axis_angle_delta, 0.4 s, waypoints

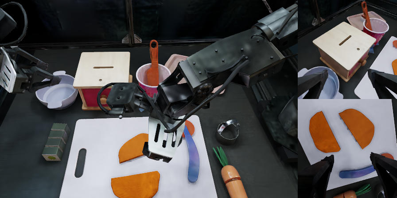R -72 -62 113, 10 24 -97, 97 -25 4, 63. L 87 183 177, 49 -66 -57, -78 -62 6, 63. Camera -315 -37 537, 65 -3 -76, -4 -100 0

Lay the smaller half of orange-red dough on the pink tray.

right position: -6.4 5.3 -7.5; rotation: -0.33 -0.02 0.95 22.3
